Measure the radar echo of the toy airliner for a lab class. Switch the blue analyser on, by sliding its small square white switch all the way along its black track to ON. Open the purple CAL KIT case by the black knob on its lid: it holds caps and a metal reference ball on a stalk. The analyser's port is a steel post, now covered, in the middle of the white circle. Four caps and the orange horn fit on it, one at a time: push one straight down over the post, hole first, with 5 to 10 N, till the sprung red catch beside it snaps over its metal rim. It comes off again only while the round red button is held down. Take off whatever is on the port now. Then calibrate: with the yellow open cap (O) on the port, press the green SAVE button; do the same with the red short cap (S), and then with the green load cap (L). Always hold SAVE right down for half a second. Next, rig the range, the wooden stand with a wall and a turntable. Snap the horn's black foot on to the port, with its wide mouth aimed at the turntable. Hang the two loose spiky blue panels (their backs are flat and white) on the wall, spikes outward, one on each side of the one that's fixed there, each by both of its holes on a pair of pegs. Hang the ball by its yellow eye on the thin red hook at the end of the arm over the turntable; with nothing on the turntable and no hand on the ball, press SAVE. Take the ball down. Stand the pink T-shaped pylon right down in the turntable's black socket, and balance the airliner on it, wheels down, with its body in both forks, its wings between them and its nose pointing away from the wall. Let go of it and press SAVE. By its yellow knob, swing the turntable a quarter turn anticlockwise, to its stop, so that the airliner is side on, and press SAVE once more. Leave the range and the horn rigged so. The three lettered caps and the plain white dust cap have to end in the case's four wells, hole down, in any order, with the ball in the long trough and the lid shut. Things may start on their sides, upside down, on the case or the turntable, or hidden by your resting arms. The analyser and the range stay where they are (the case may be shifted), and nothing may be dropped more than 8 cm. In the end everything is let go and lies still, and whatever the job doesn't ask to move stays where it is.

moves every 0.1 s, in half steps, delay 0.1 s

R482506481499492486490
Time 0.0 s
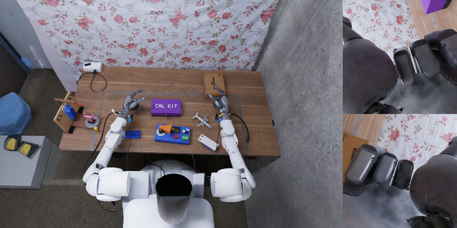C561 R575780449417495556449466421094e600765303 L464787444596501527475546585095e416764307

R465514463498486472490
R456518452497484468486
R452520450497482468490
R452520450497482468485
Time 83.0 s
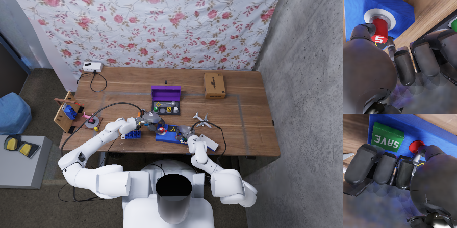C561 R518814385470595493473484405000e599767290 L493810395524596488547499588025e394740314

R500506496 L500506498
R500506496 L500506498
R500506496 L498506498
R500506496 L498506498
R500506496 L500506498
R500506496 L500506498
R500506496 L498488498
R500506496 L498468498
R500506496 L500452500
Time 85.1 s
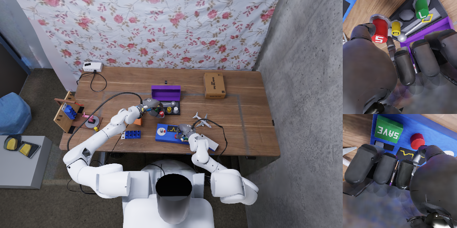C561 R519807384470595491474483405000e602766292 L492799420526596495518501598025e399742321

R538498499 L506506548502486500490
R538498499 L508514546502486500490
R542498495 L502524552502484500490
R548498496 L504526550500484498490
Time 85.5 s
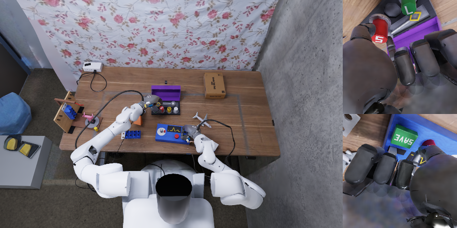C561 R527807383469595491474483405000e607762287 L492803431526597498506500600025e405746325

R538498497 L503520542500486498490
R522498498 L502508526500492500490
R510498501 L503512512
L503516508
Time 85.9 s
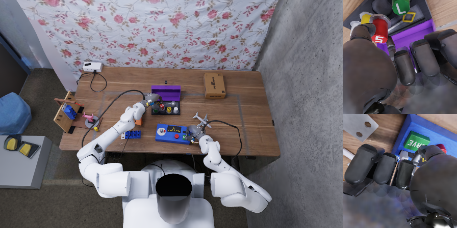C561 R533808382470595492473483405000e611759283 L493807437526597500498501600025e410749328

L502520504
L504516504
L502512504
L504512502
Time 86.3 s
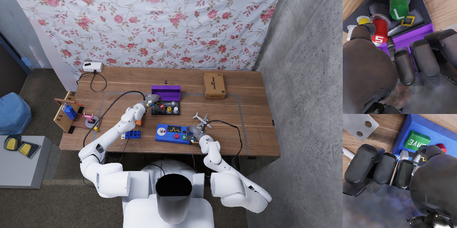C561 R533807382470595492473483405000e611759283 L492811438526597500498501600025e411750329

L502512504
L504514502502498498490
L502508502
L504504500
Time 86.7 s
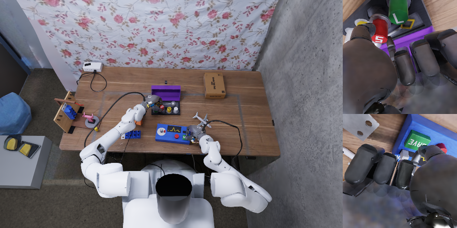C561 R533807382470595492473484405000e611759283 L493814439526596501497500600025e412751329

hold
L502498502
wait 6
L500504498
L502510496
L501514492
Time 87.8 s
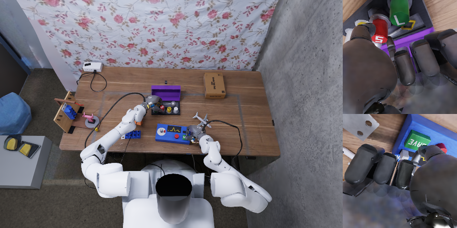C561 R533807382470595492473484405000e611759283 L493814439527596501497500600025e412751328

L503510494
L502506496
hold
hold
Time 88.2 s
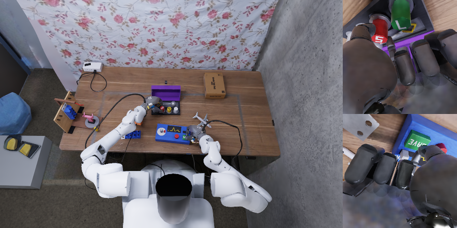C561 R533807382470595492473484405000e611759283 L493816438527596501497500600025e413752328

L502504498
L502506498
L502508498
L502510500
L502510500
L500510500
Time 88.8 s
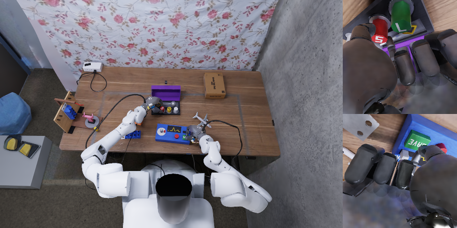C561 R533807382470595492473484405000e611759283 L493817438527596501497500600025e413752328

L500504500
hold
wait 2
L502500500500500500514
hold
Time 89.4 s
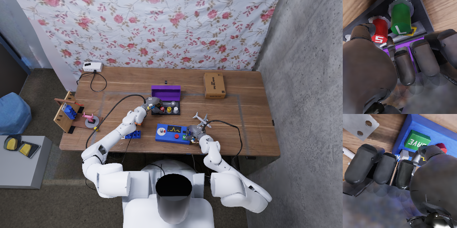C561 R533807382470595492473484405000e611759283 L493818438527596501497500600025e413752328

hold
L500500500500500500490
L500500500500500500488
L500500500500500500494
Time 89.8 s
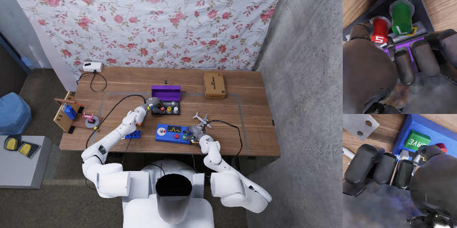C561 R533807382470595492473484405000e611759283 L493818438527596501497500600028e414752328

hold
hold
hold
L500500500500500500523
L498500500500500500523
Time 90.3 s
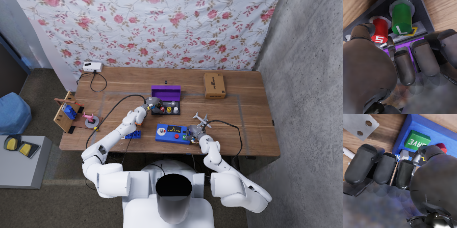C561 R533807382470595492473484405000e611759283 L493818438527596501497500600029e414752328

L498500500500500500511
hold
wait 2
L494480500
L490462501
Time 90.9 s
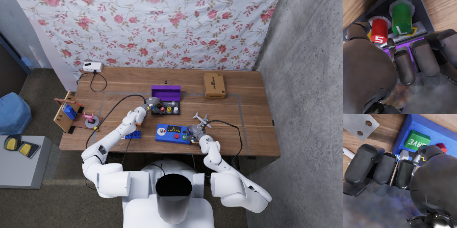C561 R533807382470595492473484405000e611759283 L493818438527596501497500600042e413752328

L486448503
L484446503
L472464502
L462482501500502500500
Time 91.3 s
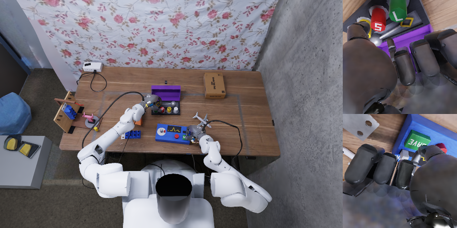C561 R533807382470595492473484405000e611759283 L491809438527596501497500600042e409749327

L460496499
L466500499
L474500500
L480500500
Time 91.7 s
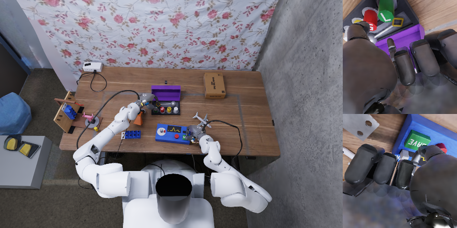C561 R533807382470595492473484405000e611759283 L484807438527596501498500600042e406747326

L482500500500500502500
L482502498
L484500497
L484500497500502500500
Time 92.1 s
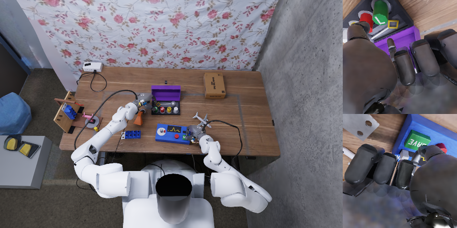C561 R533807382470595492473484405000e611759283 L481807438526597501498500600042e404746325

L490500499
L494502500
hold
hold
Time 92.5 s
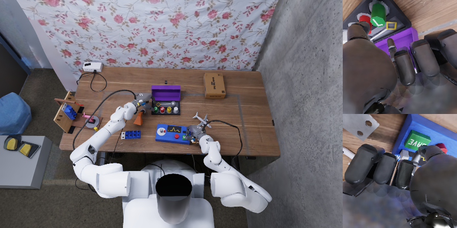C561 R533807382470595492473484405000e611759283 L479807438526597501499500600042e404746325

hold
L506518500
L510538499
L516554495
L517556493500500502500
L512536495
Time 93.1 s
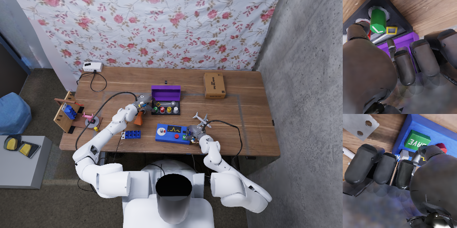C561 R533807382470595492473484405000e611759283 L481814438526597501499499600042e406748325

L508522495
L504516500
L504512498500502500479
L506506498500502500479
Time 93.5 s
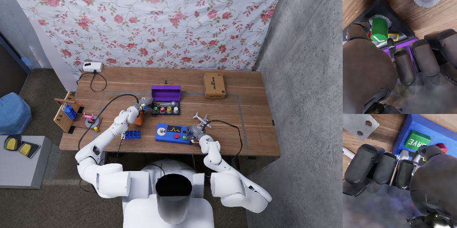C561 R533807382470595492473484405000e611759283 L482818438525597501499499600038e408749326

L502502500500500500491
hold
hold
hold
L502500500500500500476
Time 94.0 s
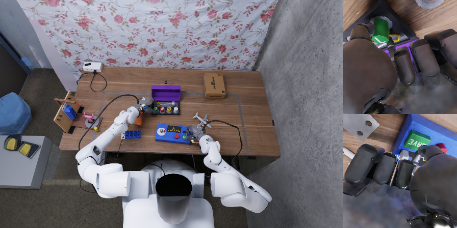C561 R533807382470595492473484405000e611759283 L482818438526597501499499600028e408749326

L500500500500500500476
L500500500500500500476
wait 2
L500470500
L500440500
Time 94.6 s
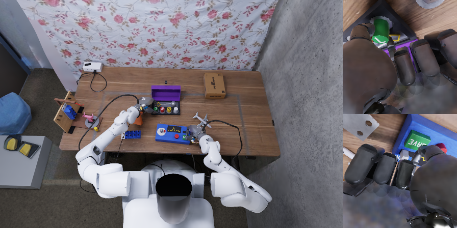C561 R533807382470595492473484405000e611759283 L482818437525597501499499600028e408749326

L500448502
L498474504
L498496500
hold
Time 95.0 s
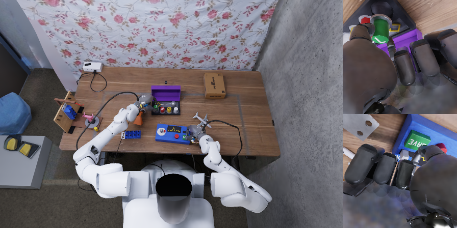C561 R533807382470595492473484405000e611759283 L483811437525597502499499600028e405747325

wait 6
L498490472506512501490
L495482444510522501490
L491484443508522503490
L497480444500520506490
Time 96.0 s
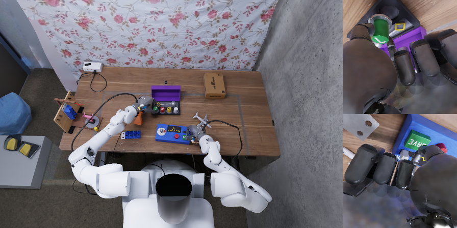C561 R533807382470595492473484405000e611759283 L482808431525597503508495600028e401745322

L505468439497520508490
L509458435495522510490
L504472457497516506490
L511474459496514504490
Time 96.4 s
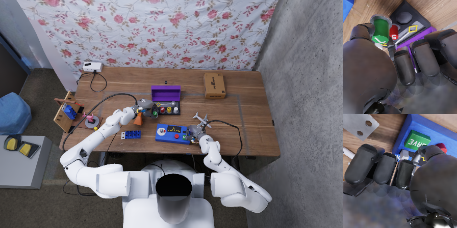C561 R533807382470595492473484405000e611759283 L482803419520598497522498598028e395739319

L516472449494518504490
L523464436494522502490
L513474461496514502490
L519484460500512498490
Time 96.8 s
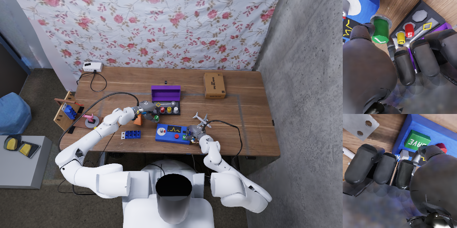C561 R533807382470595492473484405000e611759283 L485798409517598491533503594027e392735317

L526486454501514494490
L530490447499516492490
L522494456500514494490
L514496473500508496490
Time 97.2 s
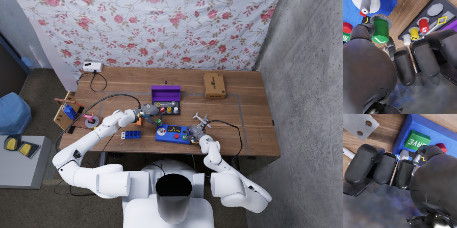C561 R533807382470595492473484405000e611759283 L490795401519598489541502591027e391733316

L510508479500506496490
L511516483
L509522485502504498490
L509518487
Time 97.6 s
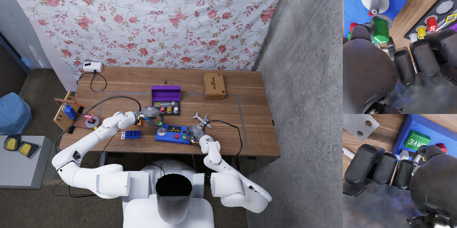C561 R533807382470595492473484405000e611759283 L492796397521597489545500589027e391734315

L509516487500504496490
L509514487
L507514489500504498490
L507512489
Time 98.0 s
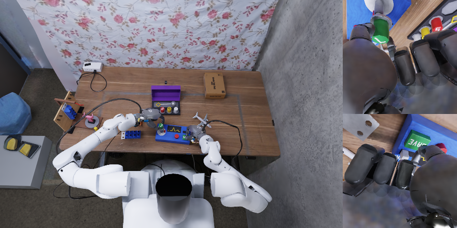C561 R533807382470595492473484405000e611759283 L493799395523597489547499588027e391735314

L505508494
L504504496
L504502498
L504502498
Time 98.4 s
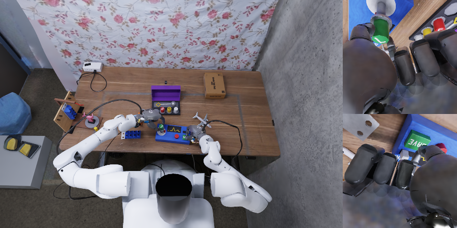C561 R533807382470595492473484405000e611759283 L493800394523597489547499588027e391735314

hold
hold
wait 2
L500506498
L500512496
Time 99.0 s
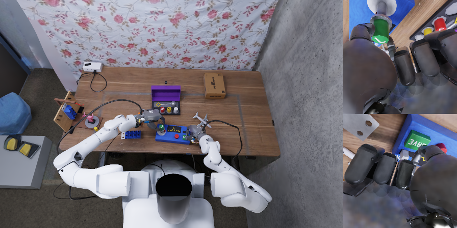C561 R533807382470595492473484405000e611759283 L494800394523597489548499588027e391736314

L498516494
L498512496
L498506498
hold
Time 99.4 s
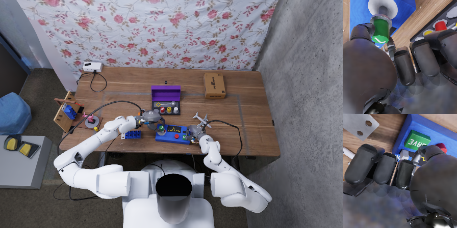C561 R533807382470595492473484405000e611759283 L494802393523597489548499588027e392736314

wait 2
L500504500
L500510500
L500512500
L500512500
L500514498
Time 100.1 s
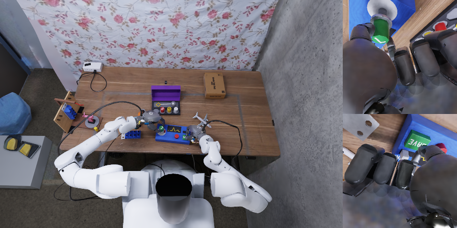C561 R533807382470595492473484405000e611759283 L493804394523597489547499588027e392737314

L502516498
L502512498
L502512498
L502514498
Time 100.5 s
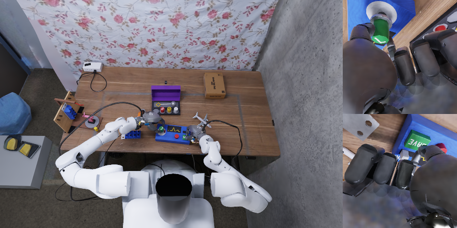C561 R533807382470595492473484405000e611759283 L493806394523597489547499588027e393738314

L500514498
L500514498
L500516496
L502514496
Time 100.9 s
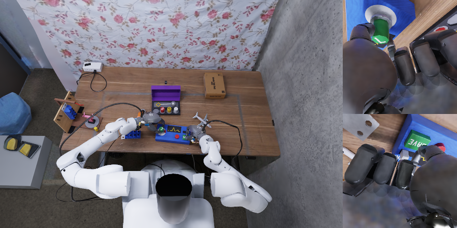C561 R533807382470595492473484405000e611759283 L493808394523597489547499588027e393739314

L502514496
L502514498
L502514498
L500500500
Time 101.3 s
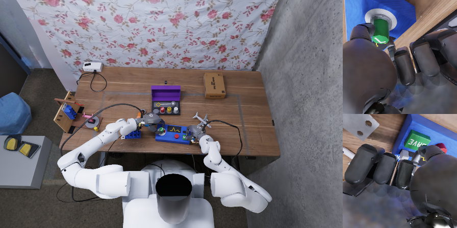C561 R533807382470595492473484405000e611759283 L494810394523597489548498588027e394740314

L500500500500500500490
hold
hold
hold
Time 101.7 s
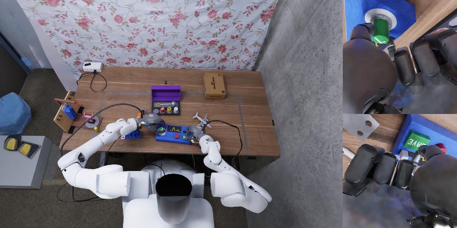C561 R533807382470595492473484405000e611759282 L494810394524597489548498588027e394740314

hold
R500512502 L500504498
R498522504 L498506498
R498526504 L498508496
R498522500 L498508496
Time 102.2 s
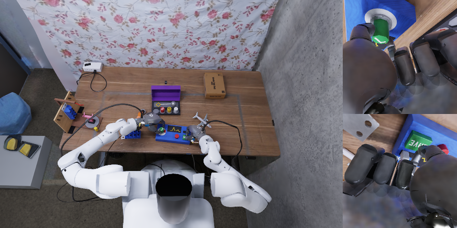C561 R533809383470595493473484405000e611759282 L494810394524597490548498588027e394740314

R498518500 L498508498
R498514500 L498508498
R498516498 L498508498
R500516498 L498508498
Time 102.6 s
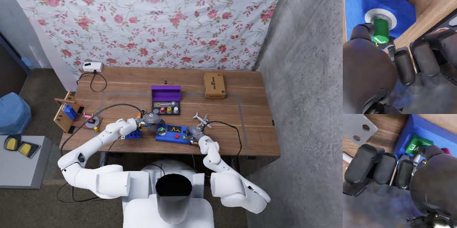C561 R533812383470595492473484405000e610760282 L494810394524596490548497588027e394740314

R500516498 L498508498
R500512496 L498508498
R500508496 L498508498
R500506496 L498508498
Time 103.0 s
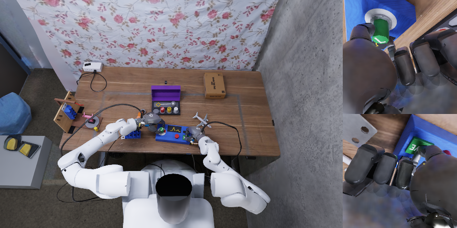C561 R533814383470595493473484405000e609760282 L494810394524596490548497588027e394740314

R500506496 L498508498
R500506496 L498508498
R500506498 L498508498
R500504498 L498508498
R500504498 L498508498
R500504498 L498508498
R500504498 L498508498
R500504498 L498508498
R500504498 L498508498
R476476500 L498508498
R454448502 L498508498
R432458504 L498508498
R434484507 L498508498
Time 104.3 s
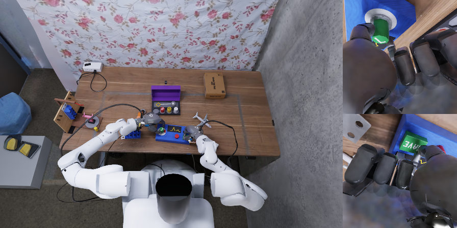C561 R530811383471595491472483405000e608762285 L494810394524596490548497588027e394740314

R446506504 L498508498
R458508505 L498508498
R470504504 L498508498
R484510503 L498508498
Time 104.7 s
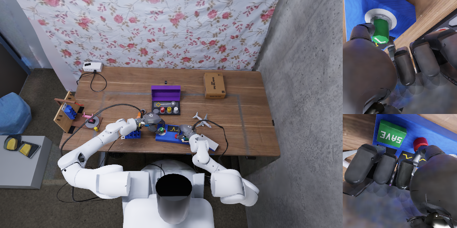C561 R519810384470595492473483405000e601766291 L494810394524596490548497588027e394740314

R496514502 L498508498
R500514502 L498508498
R500514500 L498508498
R500514500 L498508498
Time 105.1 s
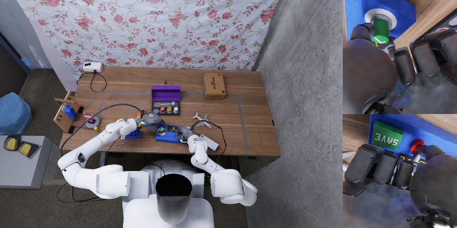C561 R518812385470595492473484405000e600767291 L494810394524596490548497588027e394740314

R500514500 L498508498
R500512500 L498508498
R498506500 L498508498
R498504500 L500508498
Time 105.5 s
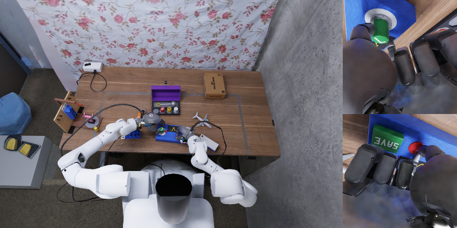C561 R518814385470595493473484405000e600767290 L494810394524596490548497588027e394740314

R498504500 L498508498
R500504500 L498508498
R500504500 L498508498
R500504500 L498508498
R500504500 L498508498
R500504500 L500508498
R500504500 L500488498
R500504500 L498470498
R500504500 L500452498
R500504500 L500446500
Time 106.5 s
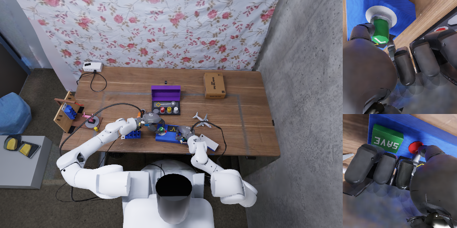C561 R518814385470595493473484405000e599767290 L493807394524597489547498588027e393738314

R500504500 L494456527500492500490
R500504500 L487468555500482500490
R500504500 L480472576502476500490
R500504498 L490478553502484500490
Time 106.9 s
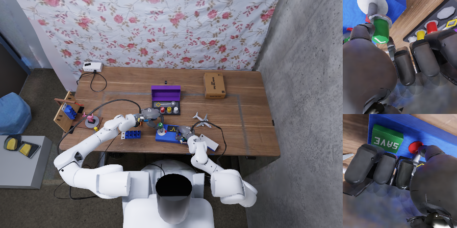C561 R518814385470595493473484405000e599767290 L492801400524597490540499592027e392736314

R500482498 L488486553502484500490
R500460500 L485490563500480500490
R498442502 L480490578500474500490
R499456506 L489490555502482500490
